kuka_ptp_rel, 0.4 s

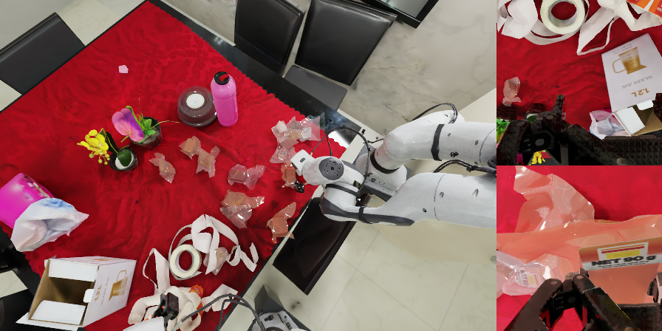R joints -31 -38 101 -160 61 153 -18, 256 -144 54, 21 -9 -97, -48 85 -19, 51. L joints 1 -63 10 -161 7 126 1, 347 463 387, 45 1 -89, -2 100 0, 87. Camera 255 200 1022, 19 -26 -95, -80 -60 0

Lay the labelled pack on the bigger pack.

R: PTP_REL {A1 0.69, A2 -0.31, A3 -0.73, A4 -0.08, A5 -0.44, A6 -0.51, A7 0.39}
R: GRIP(75.5)
